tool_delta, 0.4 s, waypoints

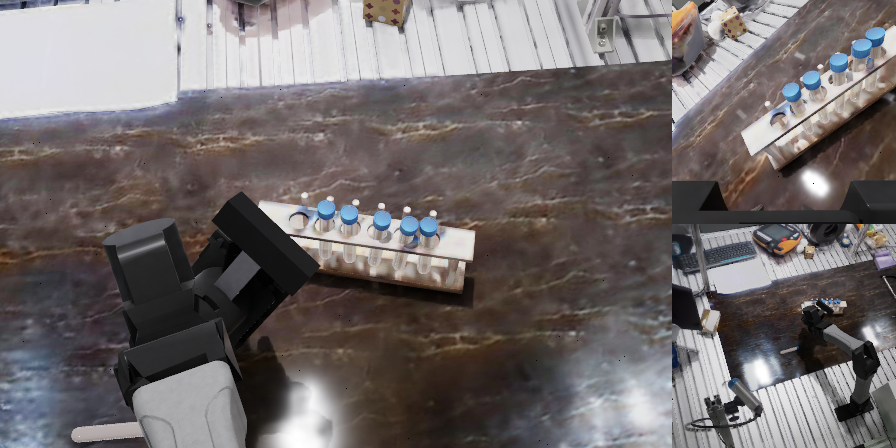R -95 715 344, 34 59 73, 73 33 -60, 33. Camera 805, 0 86 50, 100 0 0

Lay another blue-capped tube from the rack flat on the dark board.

R557494518484560474501
